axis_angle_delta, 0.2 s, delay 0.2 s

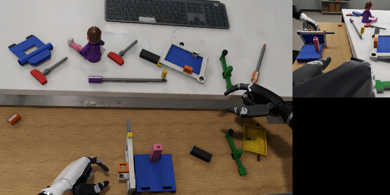R 489 -132 48, 2 95 -31, 100 -1 4, 40, tips -22 85 168, -23 143 176, -27 102 120, -46 104 116, -64 103 111. L 314 173 -71, 10 -87 -48, 99 11 1, 25, tips -6 92 164, -5 138 175, 7 99 121, 26 105 118, 44 109 116. Camera 8 192 713, 57 -13 -81, -2 -99 14

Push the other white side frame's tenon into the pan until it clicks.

right position: 1.8 1.1 3.6; rotation: -0.81 -0.55 0.21 17.3; gripper: 3.7
left position: 0.0 0.0 0.0; gripper: 3.2; thumb: 0.0 0.0 0.0; index: 0.0 0.0 0.0
